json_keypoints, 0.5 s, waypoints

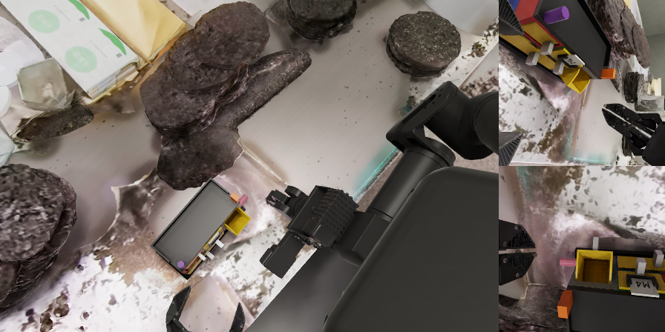R 273 -104 129, 43 -3 -90, 89 16 42, 6. L 227 118 100, 40 -81 -43, -90 -44 0, 108. Camera 178 68 946, 22 -23 -95, -72 -69 0
{"right": {"points": [221.2, -100.0, 237.7, 261.0, -106.0, 123.9, 284.2, -101.9, 134.8]}, "left": {"points": [178.7, 215.5, 150.7, 169.4, 89.7, 99.8, 284.1, 146.6, 99.5]}}

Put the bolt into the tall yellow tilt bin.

{"right": {"points": [207.5, -25.4, 246.6, 256.0, -23.8, 136.5, 273.5, -22.2, 146.0]}, "left": {"points": [178.6, 215.5, 150.7, 169.5, 89.8, 99.8, 284.1, 146.6, 99.5]}}
